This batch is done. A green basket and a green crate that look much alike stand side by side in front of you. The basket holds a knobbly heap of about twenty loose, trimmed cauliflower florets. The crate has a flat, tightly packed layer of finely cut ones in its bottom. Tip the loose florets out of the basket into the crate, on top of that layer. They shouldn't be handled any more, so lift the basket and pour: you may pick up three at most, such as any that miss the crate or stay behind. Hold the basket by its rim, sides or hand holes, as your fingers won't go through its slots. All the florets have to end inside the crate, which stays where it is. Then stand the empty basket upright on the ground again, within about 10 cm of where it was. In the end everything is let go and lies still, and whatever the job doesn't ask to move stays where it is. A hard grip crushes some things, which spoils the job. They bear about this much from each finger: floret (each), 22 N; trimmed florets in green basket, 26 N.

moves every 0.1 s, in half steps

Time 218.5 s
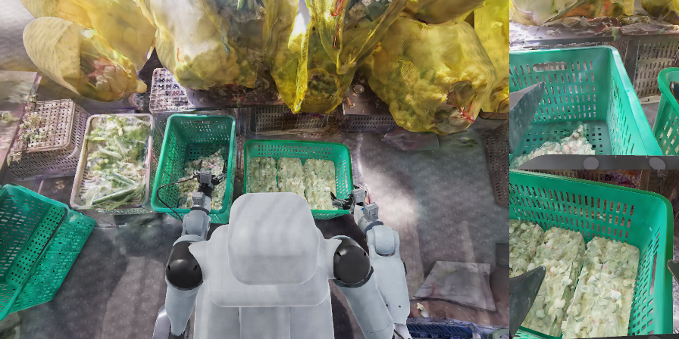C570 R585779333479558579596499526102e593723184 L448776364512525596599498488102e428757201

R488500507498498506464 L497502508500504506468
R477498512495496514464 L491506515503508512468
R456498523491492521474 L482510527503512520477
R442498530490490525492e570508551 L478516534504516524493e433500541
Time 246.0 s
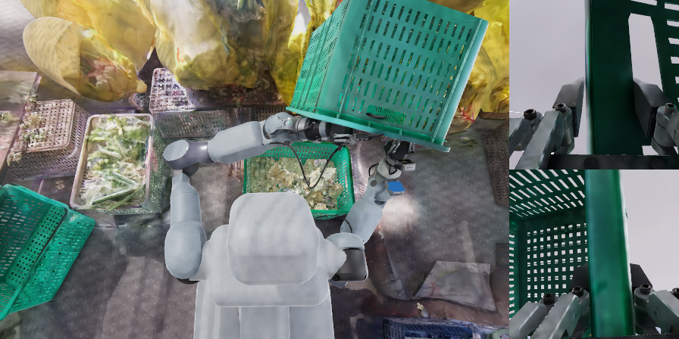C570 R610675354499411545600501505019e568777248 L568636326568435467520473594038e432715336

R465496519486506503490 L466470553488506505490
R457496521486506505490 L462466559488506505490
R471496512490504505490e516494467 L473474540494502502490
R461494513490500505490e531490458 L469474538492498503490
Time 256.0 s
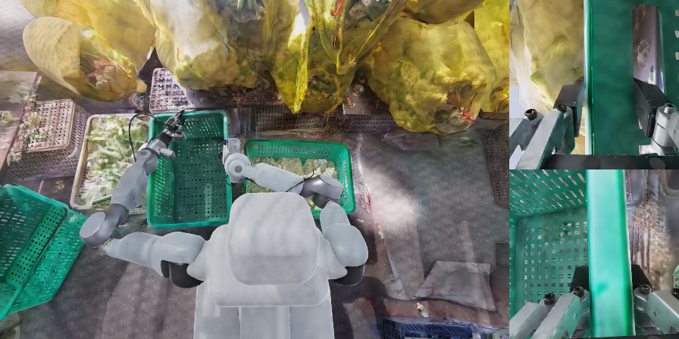C570 R458790379474580554596525510019e563753316 L412774422542516589501598482038e371724272

R500530496488506499490 L499562508486500501490
R501542490484506499490 L500580506482500501490
R498526494490506501490 L496556504486500501490
R498530498492506503490e505478520 L496556506488502501490
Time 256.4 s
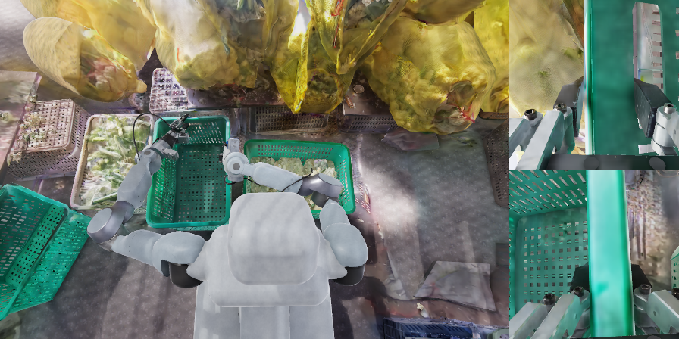C570 R459798377477585548597525504019e562752317 L414787423543525587501596472038e375729277

R498540500490506503490e510474523 L499566508486502501490
R504544504492504499490 L499576508486502501490
R502532504494504500490 L494556506490502503490e521526516
R501530510 L491548509492498503490
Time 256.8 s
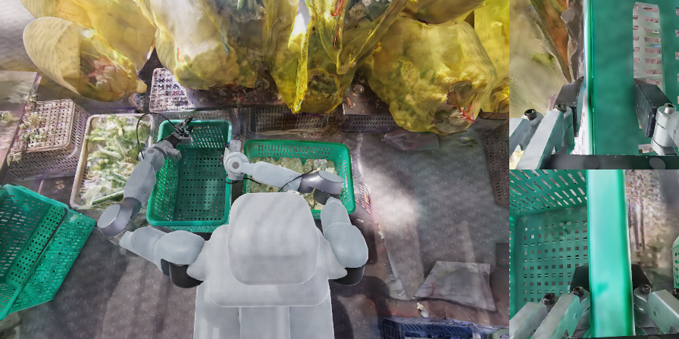C570 R460807377478587544597525500019e563750320 L417798425545530584500594466038e379734281

R499528516e507482516 L489544511494496502490
R501528516e509478519 L489542509494498502490
R503518518502498500490 L489532509
R501514514 L489528509
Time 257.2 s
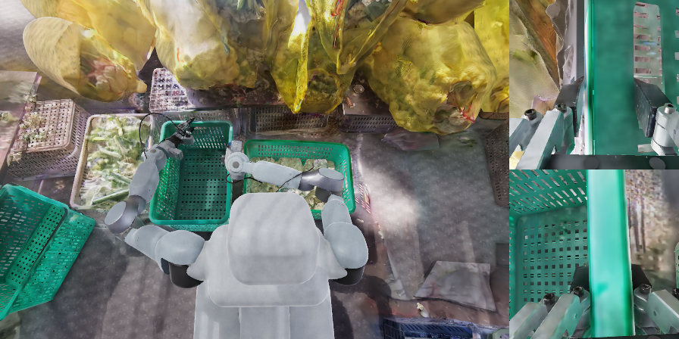C570 R460813380478587544597525500019e564748321 L417804428545531584501594465038e382737284

R501512512 L488526505
R499508510 L486524503496498502490
R499506508e503486512 L486522501
R499506508e503484514 L488520503
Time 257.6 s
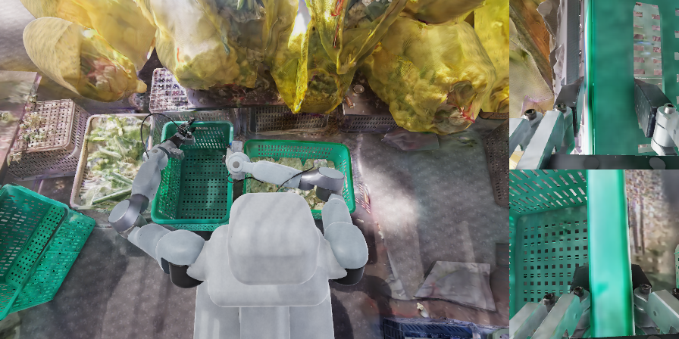C570 R461815381478587544597525501019e565747322 L417807429545532584501593464038e384739286

R499504510 L488518503
R499504510 L488518503496498502490
R498502506 L486516501
R498498504 L488512499
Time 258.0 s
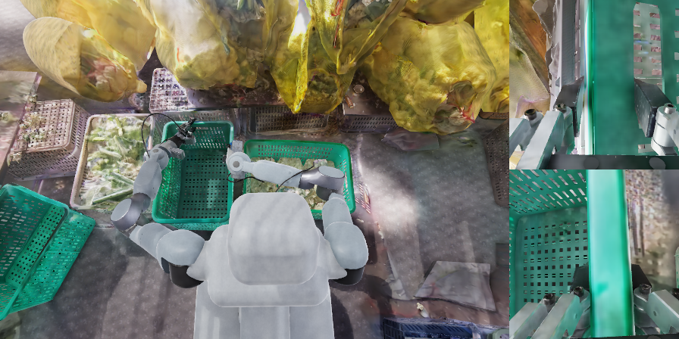C570 R461817382477587544597525501019e565746323 L418808429545532583501593464038e385740287

R498496504 L488510499
R498496504 L486508497
R498496502 L486508497
R498496502 L486508497
R498496502 L488508497
R498496502 L488508499
R498496502500500500532 L490508499498498502514
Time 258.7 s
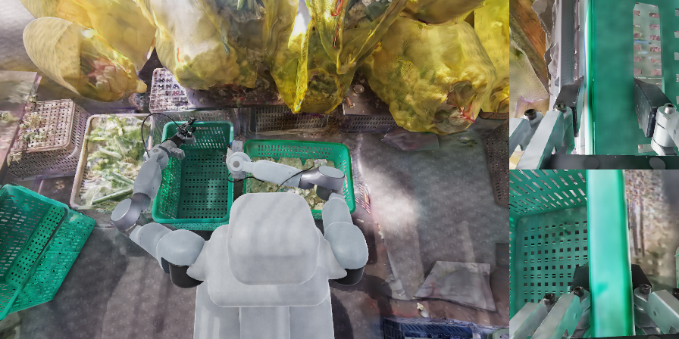C570 R461817382477587544597525501021e565746323 L417809429544533583501593463038e385740287

R498496502500500500532 L490508499498498502511
R498498502500500500526 L494504498500500500509
R502506496500500500509 L508496499
R502506496 L508498501
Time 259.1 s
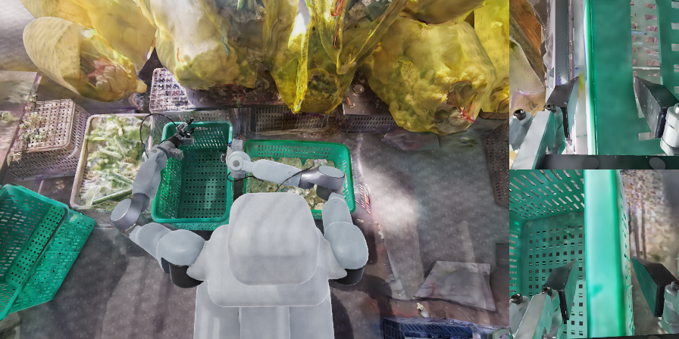C570 R460816383477586545597526501049e565746323 L415810429543534584500593462047e385740287

R502506494 L508498499
R502504498 L506498500
hold
R510472493502500502500 L499492480492500501506
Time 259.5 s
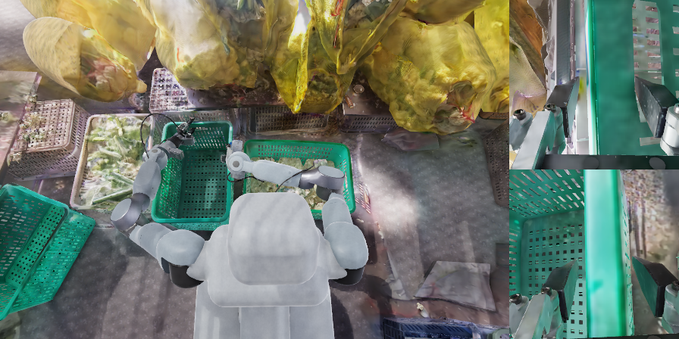C570 R461815382477587545597525501049e565746323 L416810429544535583500592461048e385739287

R515444487504502504500 L497484460486500499506
R506454494504500506500 L500484472494500500500
R501450492504500506500 L500484472492502501500
R517440487506502506500 L491482459486502499500
